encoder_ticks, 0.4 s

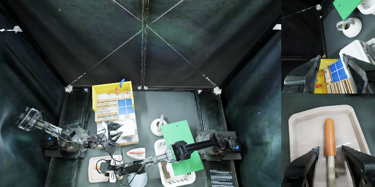R joints 16 59 -44 -30 31 40, -157 240 21, 5 74 -67, 100 -6 1, 39. L joints -22 -28 31 57 54 -13, 23 115 327, 43 -77 -47, -64 11 -76, 40. Camera -218 11 1244, 44 0 -90, 2 -100 0
2227,2723,1552,1703,2400,2507,39,1801,1729,2402,2702,2668,1903,40

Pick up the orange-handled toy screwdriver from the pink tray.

2226,2729,1558,1691,2389,2519,39,1801,1729,2402,2702,2668,1903,40
